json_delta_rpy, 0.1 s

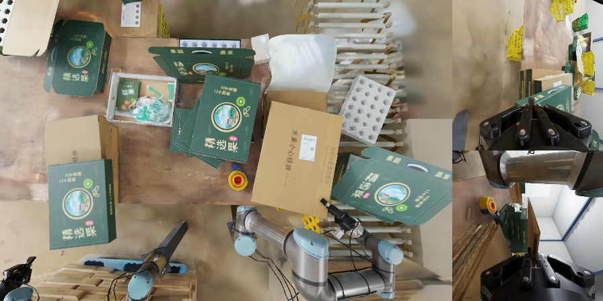R 121 -748 339, 89 46 0, 0 0 100, 9. L 342 691 339, 61 -18 -77, 74 -21 64, 0. Camera 448 -354 1225, 8 -3 -100, -34 -94 0

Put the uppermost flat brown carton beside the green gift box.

{"right": {"position": {"x": 0.0, "y": 0.0, "z": 1.4}, "grip": 0.00}}
